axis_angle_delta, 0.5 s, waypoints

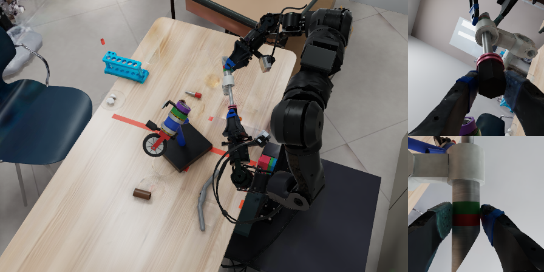R 258 -128 251, 34 91 -22, -17 29 94, 24. L 195 -11 205, 47 -83 31, -14 -42 -90, 21. Camera -20 739 1240, 21 -52 -83, -93 -38 0

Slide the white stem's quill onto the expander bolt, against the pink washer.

right position: -0.8 0.5 -0.4; rotation: -0.47 0.63 0.62 1.2; gripper: 0.0
left position: -0.1 -0.1 0.0; rotation: -0.43 -0.87 0.25 0.6; gripper: 0.0
